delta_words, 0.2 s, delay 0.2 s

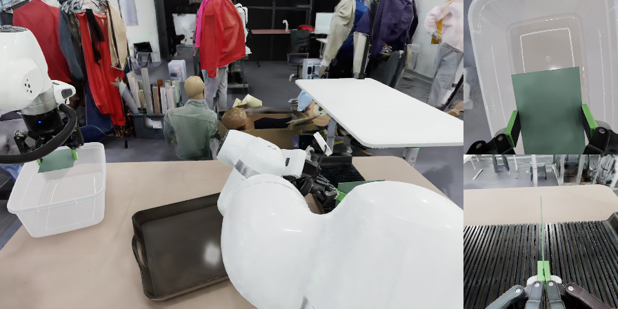R 281 456 639, 89 46 5, 5 0 -100, 2. L -468 387 709, -8 97 22, 93 0 37, 80. Camera 533, 0 46 89, 100 0 0

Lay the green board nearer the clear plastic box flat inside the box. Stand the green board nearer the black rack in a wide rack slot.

R away 1 tipaway 0 close 2 L left 2 down 47 away 6 close 40
